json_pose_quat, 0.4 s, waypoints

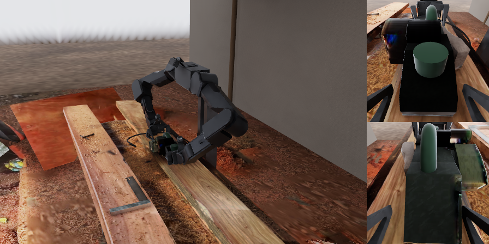R 285 -34 124, -7 92 -39, 100 6 -2, 99. L 281 228 128, 4 -94 -33, -100 -5 2, 98. Base. Camera 805 1738 898, -33 -88 -34, -94 35 0
{"right": {"position": [0.285, -0.034, 0.124], "rotation": [0.409, -0.572, -0.604, -0.374], "gripper": 0.099}, "left": {"position": [0.281, 0.228, 0.128], "rotation": [0.407, 0.593, -0.557, 0.414], "gripper": 0.098}, "base": [0.000, 0.000, 0.000]}

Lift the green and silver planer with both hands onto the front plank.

{"right": {"position": [0.292, -0.084, 0.160], "rotation": [0.396, -0.582, -0.603, -0.376], "gripper": 0.100}, "left": {"position": [0.284, 0.282, 0.161], "rotation": [0.388, 0.605, -0.562, 0.410], "gripper": 0.100}}
